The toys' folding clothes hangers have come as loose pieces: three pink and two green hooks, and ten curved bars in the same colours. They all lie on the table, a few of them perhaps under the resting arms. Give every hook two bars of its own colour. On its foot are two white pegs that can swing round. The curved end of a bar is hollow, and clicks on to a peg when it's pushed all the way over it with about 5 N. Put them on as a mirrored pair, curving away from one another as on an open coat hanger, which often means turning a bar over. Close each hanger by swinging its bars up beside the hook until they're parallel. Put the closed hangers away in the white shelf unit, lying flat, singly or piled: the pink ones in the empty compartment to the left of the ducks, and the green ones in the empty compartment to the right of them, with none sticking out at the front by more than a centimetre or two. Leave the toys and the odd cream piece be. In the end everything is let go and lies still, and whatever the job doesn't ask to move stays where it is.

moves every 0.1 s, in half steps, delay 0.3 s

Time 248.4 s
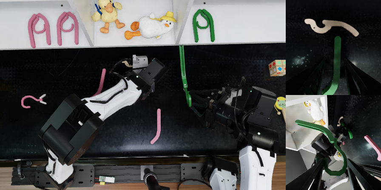C576 R535676289426544552511583445046 L497724319496590543600503504040

L511492509
L511492509
L510492507
L507492504
L505494503
L503496502
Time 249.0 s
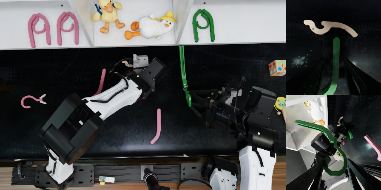C576 R535676289426544552511583445046 L498724320496590544600503504040

L502496501
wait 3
L500498500500500500460
L500498500500500500460
L500498500500500500485
